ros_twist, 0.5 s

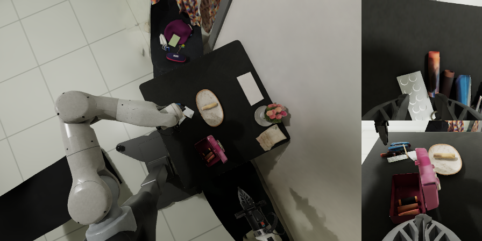R 455 -98 206, 0 87 -50, 100 0 0, 0. L 309 341 85, 0 -1 -100, -12 99 -1, 26. Camera 316 275 940, 4 6 -100, 91 -42 1

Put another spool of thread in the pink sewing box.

right_twist: {linear: {x: 0.000, y: 0.000, z: 0.000}, angular: {x: 0.00, y: 0.00, z: 0.00}}
right_gripper: {position: 0.000}
left_twist: {linear: {x: -0.009, y: 0.025, z: -0.002}, angular: {x: 0.01, y: 0.01, z: -0.02}}
left_gripper: {position: 0.025}
